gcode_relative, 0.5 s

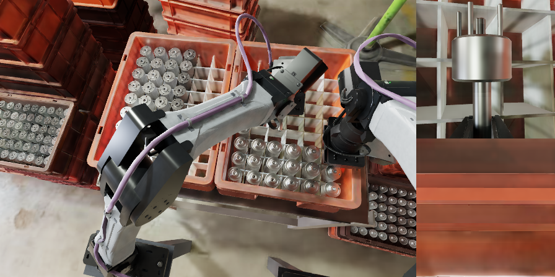R 302 -213 85, -2 -6 -100, -100 0 2, 34. L 434 -92 79, 51 -16 -85, -1 -98 18, 10. Camera 94 -15 666, 33 15 -93, 17 -98 -10

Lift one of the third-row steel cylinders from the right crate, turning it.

T1 G91 G1 X6.0 Y2.0 Z6.6 A0.5 B-2.3 C-0.1 S18.3
T2 G91 G1 X0.0 Y0.7 Z-10.6 A0.8 B0.8 C-0.3 S0.0
